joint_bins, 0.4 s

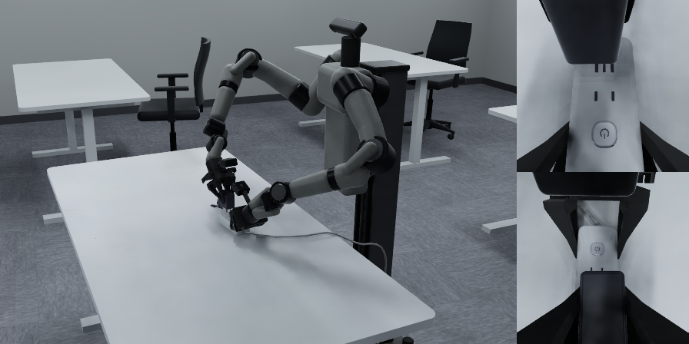R joints 55 164 62 -113 79 -7 -36, 399 8 88, -14 63 -76, 97 23 1, 30. L joints -19 58 -50 -112 17 11 -34, 378 66 23, 17 -73 -66, -98 -22 0, 50. Camera 885 1715 826, -31 -89 -34, -95 33 0

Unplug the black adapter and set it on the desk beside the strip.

129 128 128 128 128 128 128 0 128 128 128 128 128 128 128 31
